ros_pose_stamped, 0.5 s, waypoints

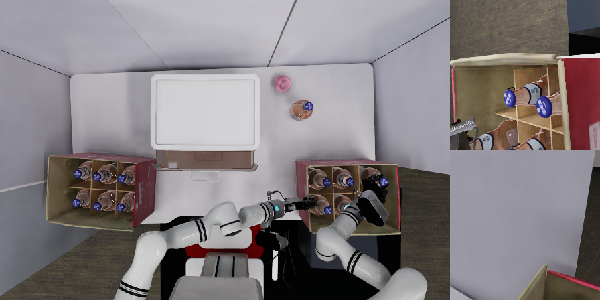R 346 -523 262, 45 -68 -58, -84 -55 0, 27. L 289 -290 260, 5 -77 -64, -3 64 -77, 18. Camera 483 -62 1400, -2 3 -100, -2 -100 -3
right_pose: {position: {x: 0.3461, y: -0.5227, z: 0.2618}, orientation: {x: 0.781, y: -0.421, z: 0.405, w: 0.219}}
right_gripper: {position: 0.0272}
left_pose: {position: {x: 0.2889, y: -0.2897, z: 0.2599}, orientation: {x: -0.024, y: 0.904, z: -0.426, w: 0.019}}
left_gripper: {position: 0.0185}

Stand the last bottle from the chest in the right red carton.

right_pose: {position: {x: 0.3446, y: -0.5224, z: 0.2313}, orientation: {x: 0.781, y: -0.423, z: 0.404, w: 0.220}}
right_gripper: {position: 0.0000}
left_pose: {position: {x: 0.2889, y: -0.2877, z: 0.2579}, orientation: {x: -0.025, y: 0.906, z: -0.422, w: 0.018}}
left_gripper: {position: 0.0000}
